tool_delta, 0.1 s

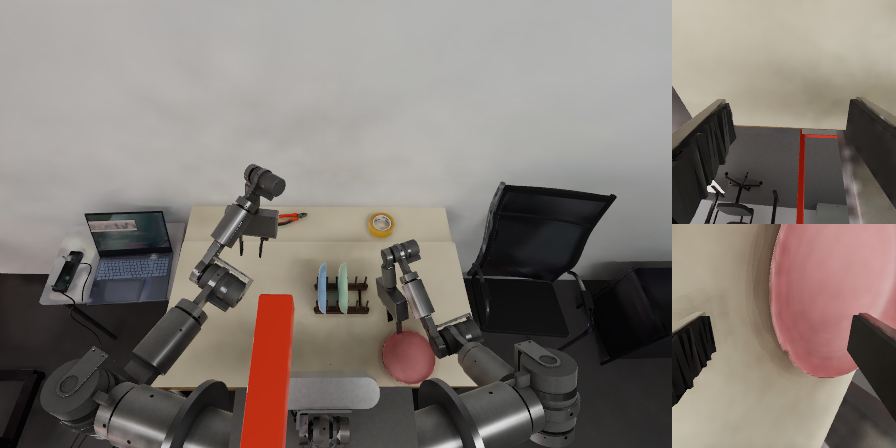R 250 1404 497, 18 87 -47, 30 -50 -81, 66. L -259 1172 664, -12 92 -38, 99 11 -4, 56. Camera 1478, 2 83 56, 100 -2 0

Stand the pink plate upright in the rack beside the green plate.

R500500500500500500494 L500500500500500500499
